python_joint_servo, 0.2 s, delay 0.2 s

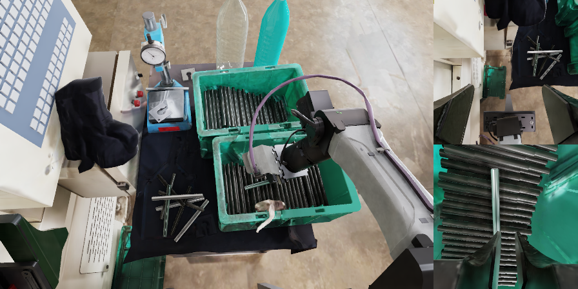R joints 2 96 74 -66 -30 -102, 310 -163 114, 0 50 -86, 97 21 13, 18. L joints 8 48 93 -81 7 5, 155 234 369, 81 -1 -59, -1 -100 0, 87. Camera 107 -10 706, 43 -2 -90, -5 -100 0
right.servo_j([0.038, 1.684, 1.288, -1.149, -0.529, -1.782])
right.gripper.move(0.018)
left.servo_j([0.138, 0.844, 1.618, -1.407, 0.116, 0.089])
left.gripper.move(0.087)

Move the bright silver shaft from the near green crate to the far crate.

right.servo_j([0.038, 1.683, 1.292, -1.189, -0.534, -1.781])
right.gripper.move(0.017)
